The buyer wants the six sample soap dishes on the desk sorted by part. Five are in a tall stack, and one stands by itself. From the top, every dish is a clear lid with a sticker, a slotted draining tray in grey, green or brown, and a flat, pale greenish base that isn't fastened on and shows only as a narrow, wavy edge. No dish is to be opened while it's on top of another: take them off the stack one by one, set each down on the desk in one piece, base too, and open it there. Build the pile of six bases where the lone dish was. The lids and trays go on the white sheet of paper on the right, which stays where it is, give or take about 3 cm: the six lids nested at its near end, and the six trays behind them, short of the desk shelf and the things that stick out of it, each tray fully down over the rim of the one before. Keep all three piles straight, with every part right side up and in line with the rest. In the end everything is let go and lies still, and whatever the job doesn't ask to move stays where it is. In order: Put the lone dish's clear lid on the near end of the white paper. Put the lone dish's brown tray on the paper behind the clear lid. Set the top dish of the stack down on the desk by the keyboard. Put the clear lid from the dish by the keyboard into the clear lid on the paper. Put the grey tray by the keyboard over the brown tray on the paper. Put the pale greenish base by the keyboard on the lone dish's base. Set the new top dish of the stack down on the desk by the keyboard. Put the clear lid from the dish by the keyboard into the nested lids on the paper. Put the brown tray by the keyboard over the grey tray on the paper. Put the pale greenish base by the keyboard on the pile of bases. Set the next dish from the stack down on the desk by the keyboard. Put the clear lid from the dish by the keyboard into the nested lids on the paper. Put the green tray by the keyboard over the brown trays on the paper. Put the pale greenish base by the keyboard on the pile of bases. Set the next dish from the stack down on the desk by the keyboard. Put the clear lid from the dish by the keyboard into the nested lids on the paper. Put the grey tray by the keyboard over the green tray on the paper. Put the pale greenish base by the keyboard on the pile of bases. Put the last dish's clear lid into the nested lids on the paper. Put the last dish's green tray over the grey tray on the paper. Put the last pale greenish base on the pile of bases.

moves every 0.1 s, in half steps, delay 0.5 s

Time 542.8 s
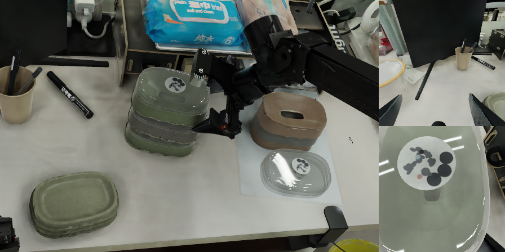C550 R536667397442581508512499599085 L445655332470513594595503530088

R500488498
R500480498
R500472498
R498474500
R496482499
R496486499
R496486499
R496486499
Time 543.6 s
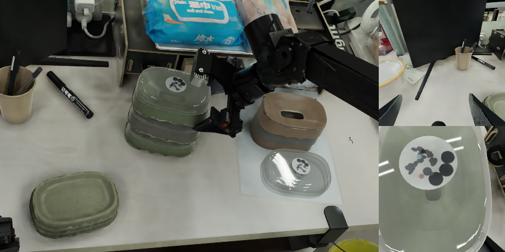C550 R537667397443582507512500599083 L445655332470513594595503530088

R496486499
R496490501
R496494499
R498496500
hold
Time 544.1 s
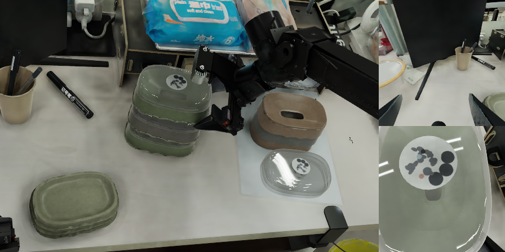C550 R537665397443582507512500599083 L445655332470513594595503530088

hold
hold
R504490489500498500490
R510482477500496500490
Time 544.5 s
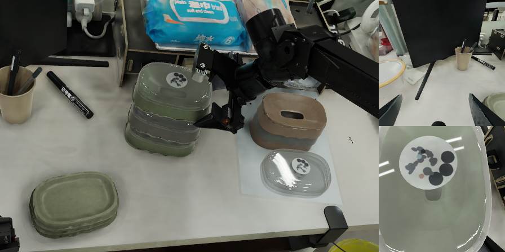C550 R536664397443581508512499599083 L445655332470513594595503530088

R520484455498494498490
R529494436499490496490
R526500442499490494490
R526500442499490494490
R529502436499490494490
R535502429499490494490
R524504455501492494490
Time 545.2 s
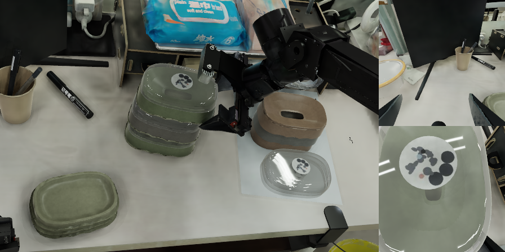C550 R540660390443582506510499600082 L445655332470513594595503530088

R524516457501492494490
R530530446501492492490
R527530448501492492490
R520544465503494494490
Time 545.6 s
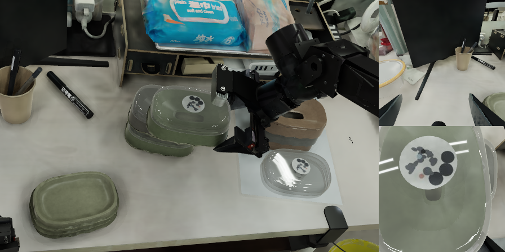C550 R544659379444583503505500600082 L445655332470513594595503530088

R516566476503494496490
R516566480501496496490
R507566493
R502572502
